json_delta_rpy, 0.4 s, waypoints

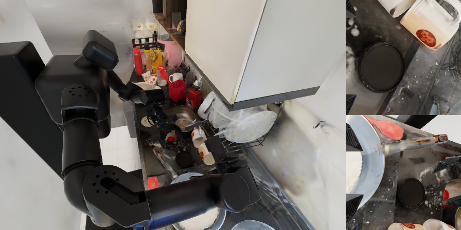R 369 -397 204, -19 48 -85, 98 17 -13, 63. L 359 -130 61, 37 -52 -77, -82 -57 -1, 103. Camera 181 -679 837, 20 72 -67, 96 -27 0

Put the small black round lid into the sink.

{"right": {"position": {"x": 0.2, "y": -0.3, "z": 0.2}, "grip": 0.62}, "left": {"position": {"x": -4.7, "y": -28.0, "z": -3.9}, "rotation": {"roll": 1.7, "pitch": 2.3, "yaw": -5.0}}}
